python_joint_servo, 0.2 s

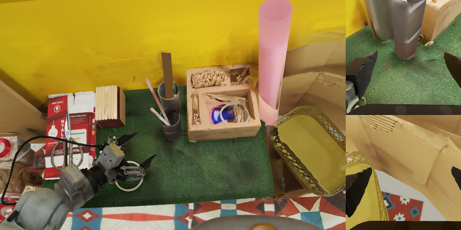R joints -101 45 55 126 46 -36 -6, 405 -337 136, 76 21 -62, 25 -97 -2, 92. L joints 142 -17 -69 -108 -54 -16 26, 344 320 112, 62 -61 -50, -70 -71 0, 80. Camera 149 182 873, 34 8 -94, 3 -100 -7
right.servo_j([-1.770, 0.781, 0.959, 2.196, 0.809, -0.633, -0.107])
right.gripper.move(0.092)
left.servo_j([2.483, -0.295, -1.207, -1.887, -0.943, -0.285, 0.456])
left.gripper.move(0.080)

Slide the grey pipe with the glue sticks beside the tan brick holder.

finish()
